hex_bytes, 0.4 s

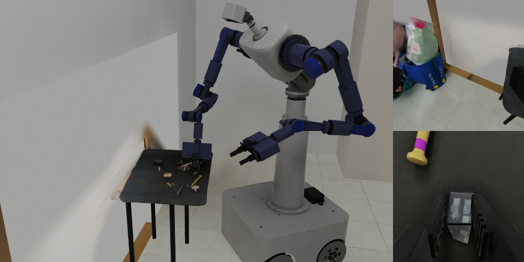R -5 880 1804, -7 93 -37, -98 0 18, 19. L 162 619 1387, -88 36 -31, -32 3 95, 82. Camera 898, 0 34 94, 100 0 0

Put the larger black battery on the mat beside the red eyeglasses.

803808810800800800DA4800800800800800800000
